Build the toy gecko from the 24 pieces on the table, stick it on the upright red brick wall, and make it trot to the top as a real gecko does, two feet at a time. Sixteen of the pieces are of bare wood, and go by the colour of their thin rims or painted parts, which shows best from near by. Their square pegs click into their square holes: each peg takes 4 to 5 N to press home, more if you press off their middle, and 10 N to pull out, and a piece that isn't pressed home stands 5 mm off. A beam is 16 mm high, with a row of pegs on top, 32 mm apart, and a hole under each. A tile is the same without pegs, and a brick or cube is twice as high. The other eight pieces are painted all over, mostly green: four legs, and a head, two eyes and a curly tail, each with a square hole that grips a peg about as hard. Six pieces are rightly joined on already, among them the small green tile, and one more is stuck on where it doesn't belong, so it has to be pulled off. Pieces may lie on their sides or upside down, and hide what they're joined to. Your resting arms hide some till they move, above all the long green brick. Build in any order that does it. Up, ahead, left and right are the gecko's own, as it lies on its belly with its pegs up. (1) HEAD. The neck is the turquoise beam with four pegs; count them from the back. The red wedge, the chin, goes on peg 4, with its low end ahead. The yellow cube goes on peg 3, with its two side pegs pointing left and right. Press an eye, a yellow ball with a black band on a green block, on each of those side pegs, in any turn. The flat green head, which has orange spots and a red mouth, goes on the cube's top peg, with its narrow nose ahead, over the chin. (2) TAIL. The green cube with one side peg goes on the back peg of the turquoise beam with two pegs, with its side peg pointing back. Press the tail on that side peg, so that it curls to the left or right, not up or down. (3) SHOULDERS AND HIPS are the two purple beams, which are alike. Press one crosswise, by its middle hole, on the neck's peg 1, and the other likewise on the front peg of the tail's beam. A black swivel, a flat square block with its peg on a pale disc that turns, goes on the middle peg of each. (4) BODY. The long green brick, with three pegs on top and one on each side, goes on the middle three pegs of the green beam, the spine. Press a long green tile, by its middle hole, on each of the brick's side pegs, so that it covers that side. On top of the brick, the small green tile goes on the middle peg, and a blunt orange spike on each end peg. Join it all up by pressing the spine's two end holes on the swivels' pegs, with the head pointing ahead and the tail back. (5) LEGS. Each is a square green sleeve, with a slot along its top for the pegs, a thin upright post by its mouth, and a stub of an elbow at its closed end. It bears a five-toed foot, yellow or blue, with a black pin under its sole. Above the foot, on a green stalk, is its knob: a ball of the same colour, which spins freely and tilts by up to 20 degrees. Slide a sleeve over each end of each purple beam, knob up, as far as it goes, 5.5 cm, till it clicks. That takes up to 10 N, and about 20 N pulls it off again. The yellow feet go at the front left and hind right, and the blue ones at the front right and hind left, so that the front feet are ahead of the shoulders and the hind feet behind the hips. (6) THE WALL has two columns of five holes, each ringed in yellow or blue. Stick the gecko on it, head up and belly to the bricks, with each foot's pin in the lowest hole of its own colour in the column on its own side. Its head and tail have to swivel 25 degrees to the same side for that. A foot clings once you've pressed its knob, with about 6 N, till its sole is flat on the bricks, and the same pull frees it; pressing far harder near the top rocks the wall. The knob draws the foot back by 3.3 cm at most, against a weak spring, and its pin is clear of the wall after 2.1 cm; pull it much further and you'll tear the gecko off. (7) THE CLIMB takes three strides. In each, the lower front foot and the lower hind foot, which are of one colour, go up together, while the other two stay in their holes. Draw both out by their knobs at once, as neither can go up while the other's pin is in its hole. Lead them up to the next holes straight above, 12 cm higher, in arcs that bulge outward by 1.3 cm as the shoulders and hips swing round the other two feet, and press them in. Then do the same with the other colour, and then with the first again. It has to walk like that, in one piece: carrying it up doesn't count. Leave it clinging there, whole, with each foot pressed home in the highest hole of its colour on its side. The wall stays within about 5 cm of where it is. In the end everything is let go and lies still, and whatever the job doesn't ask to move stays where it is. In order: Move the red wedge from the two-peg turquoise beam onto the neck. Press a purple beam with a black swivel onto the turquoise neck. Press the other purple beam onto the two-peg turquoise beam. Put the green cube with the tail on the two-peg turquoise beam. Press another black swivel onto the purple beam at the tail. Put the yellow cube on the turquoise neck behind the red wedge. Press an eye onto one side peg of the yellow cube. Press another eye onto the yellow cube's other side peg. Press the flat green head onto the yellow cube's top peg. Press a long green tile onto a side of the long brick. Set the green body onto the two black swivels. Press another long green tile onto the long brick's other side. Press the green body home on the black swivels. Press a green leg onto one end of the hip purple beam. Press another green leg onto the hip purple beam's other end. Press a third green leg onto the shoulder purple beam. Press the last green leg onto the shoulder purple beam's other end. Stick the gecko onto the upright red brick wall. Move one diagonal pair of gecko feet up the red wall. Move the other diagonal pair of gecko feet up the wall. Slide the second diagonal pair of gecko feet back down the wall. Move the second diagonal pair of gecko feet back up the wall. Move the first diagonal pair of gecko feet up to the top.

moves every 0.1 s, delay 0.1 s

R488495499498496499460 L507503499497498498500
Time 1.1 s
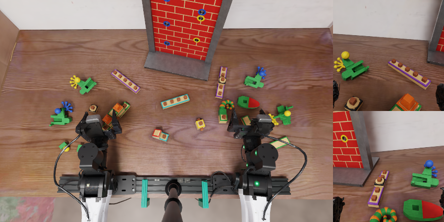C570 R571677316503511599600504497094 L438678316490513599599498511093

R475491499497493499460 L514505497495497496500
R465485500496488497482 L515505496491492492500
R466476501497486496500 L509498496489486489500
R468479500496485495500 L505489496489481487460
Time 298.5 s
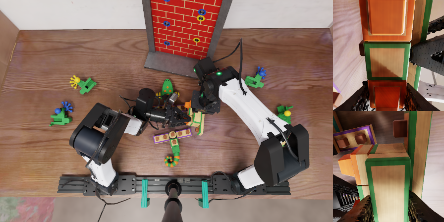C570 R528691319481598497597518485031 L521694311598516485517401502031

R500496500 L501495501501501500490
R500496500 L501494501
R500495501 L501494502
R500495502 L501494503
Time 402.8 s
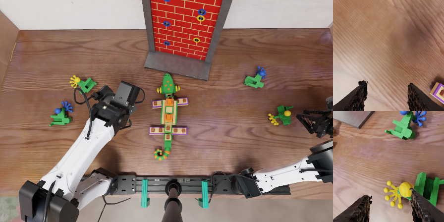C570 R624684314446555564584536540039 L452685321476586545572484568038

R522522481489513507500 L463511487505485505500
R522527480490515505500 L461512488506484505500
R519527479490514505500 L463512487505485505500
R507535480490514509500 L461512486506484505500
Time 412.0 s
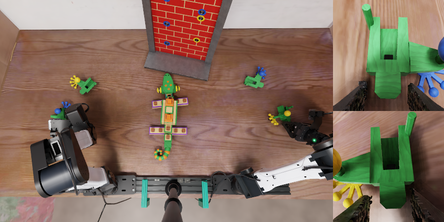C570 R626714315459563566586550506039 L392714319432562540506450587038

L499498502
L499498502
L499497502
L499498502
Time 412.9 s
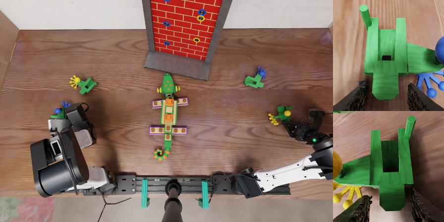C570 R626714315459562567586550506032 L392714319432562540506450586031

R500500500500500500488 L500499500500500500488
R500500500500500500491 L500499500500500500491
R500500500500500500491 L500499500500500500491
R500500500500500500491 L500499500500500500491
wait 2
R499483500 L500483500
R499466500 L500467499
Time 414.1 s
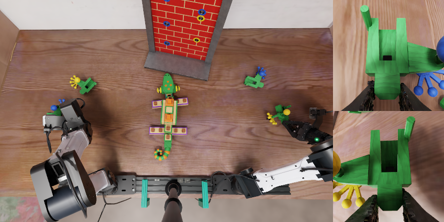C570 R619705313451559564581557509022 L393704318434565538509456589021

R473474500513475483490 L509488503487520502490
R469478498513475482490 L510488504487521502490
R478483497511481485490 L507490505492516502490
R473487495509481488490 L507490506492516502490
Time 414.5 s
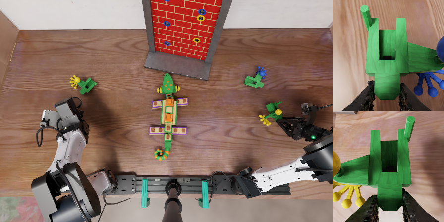C570 R610699313443558558581548533022 L396702317442571539525470592021

R468490493508481489490 L508492504490517501490
R471491494507483490490 L507492504493515501490
R470490494508482489490 L507490505494516502490
R466491493508481490490 L509491503492517501490
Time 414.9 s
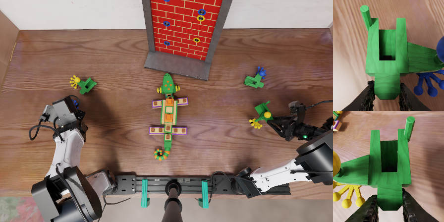C570 R599698312436558551577539551022 L398701317449576539540481590021

R469492493507483491490 L508492503493515501490
R468493493507483490490 L509491505494516501490
R465494493507482490490 L510491504493518501490
R469495494507484491490 L509492504494516501490
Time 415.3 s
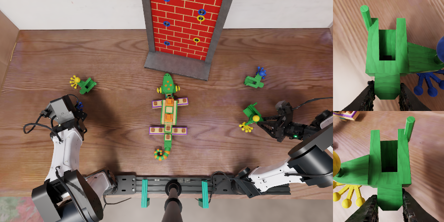C570 R586697310431559542568533566022 L402700316456581538554491583021

R470496494507483491490 L509491504495517501490
R467498493508482491490 L511492503494518501490
R471497494507484492490 L510492503495516501490
R470498494507484492490 L511492505495518501490
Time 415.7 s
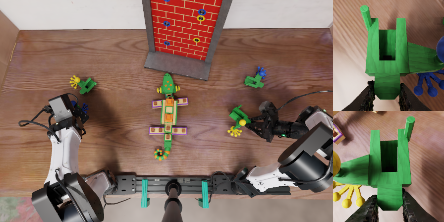C570 R574696309427560532556526579022 L405700315462585536567498574021

R467500494508482491490 L513492504494520500490
R471499494507485492490 L511493505496517500490
R471499494507485493490 L513493505496519500490
R468501494507483492490 L515494503495520499490
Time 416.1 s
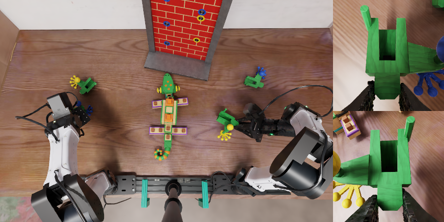C570 R565697308426562524544518588022 L407699315468588535577503563021

R473501495505486494490 L513494504496517499490
R473502495505486494490 L514494505497519499490
R470505495506485493490 L516495504495522499490
R467508494506481492490 L519496503494525498490
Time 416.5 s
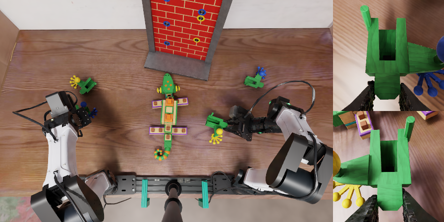C570 R554699306425565515527509596022 L411698314475591533587506549021

R469510493506481492490 L521496504494527498490
R478517496505485493490 L523498504495529497490
R484522496503489494490 L524499503495529496490
R491524497500494495490 L524499503495530495490
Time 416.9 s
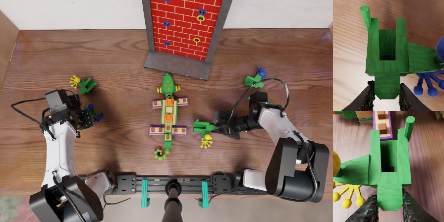C570 R543703305428569504506500600022 L416697312486594530596506526021

R495524496499498497490 L525499504496530495490
R498520498 L525499504497530495490
R498517497498501498490 L526499503498530494490
R499510498 L526500503499530494490
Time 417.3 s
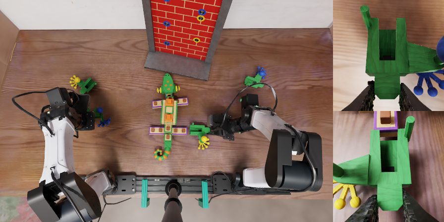C570 R540712305429570502502499600022 L422697311499597525600502495021

R500505498 L526500503499530493490
R501502499 L527500502500530492490
R502501500 L527500503501530492490
R502501500 L528500502502530491490
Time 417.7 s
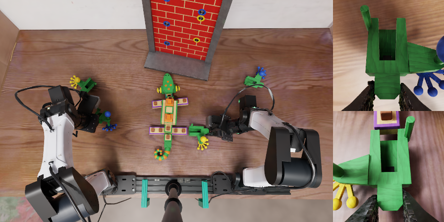C570 R540713304429570502503500600022 L428697310510597521596496471021

R502501500 L528500502502530491490
R502501500 L528500501503530490490
R502501500 L528500502504529489490
R502501500 L529501501505529488490
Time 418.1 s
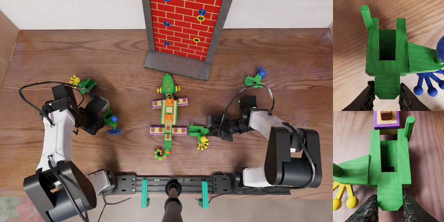C570 R540713304429570502503500600022 L434698309522596515583489446021

R502501500 L529501501506529488490
L529501501506529487490
L529501500507528487490
L529501500508528486490
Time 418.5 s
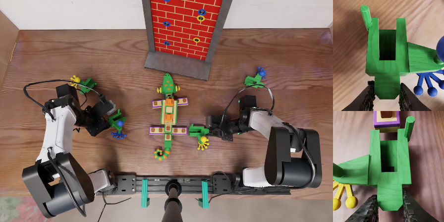C570 R540713304429571502503501600022 L440699309535593511564485425021

L529501499509527486490
L529503499509526485490
L529504498509526484490
L529505496510526483490
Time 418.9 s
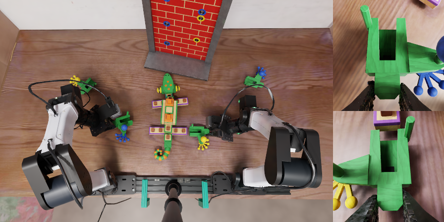C570 R540713304430571501503501600022 L446700309546588507541486410021

L528506495510525483490
L528507494511524482490
L527509493511523481490
L526514492511520483490
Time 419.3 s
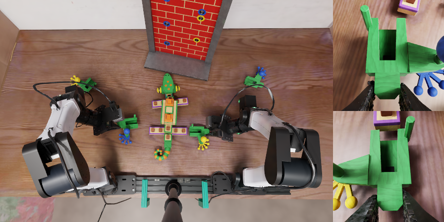C570 R540713304430571501503501600022 L451702309558581503516491402021

L524518493510517484490
L520514492506511488490
L518513492502507490490
L516512493501503492490
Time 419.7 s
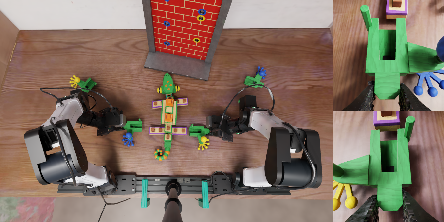C570 R540713304430571502503500600022 L455706309566575500499501400021

L516514492498502493490
L515513490497501494490
L513509490496500494490
L512509490496500494490
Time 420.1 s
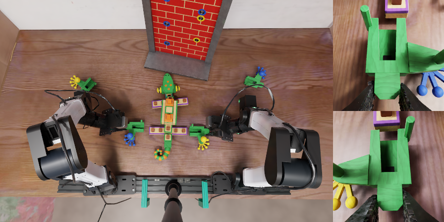C570 R540713304430571502503500600022 L456710309567574501497503400021

L513510490496499495490
L513512490496500495490
L513510489495499495490
L512508489495499494490
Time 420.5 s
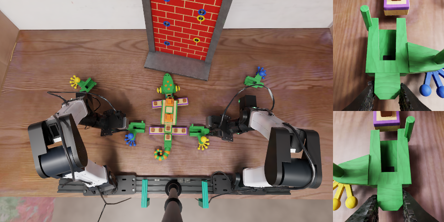C570 R540713304430571502503500600022 L457712309567574501496505400021

L512505489495499494490
L511504490495499495490
L511503490495499495490
L510503490495499495490
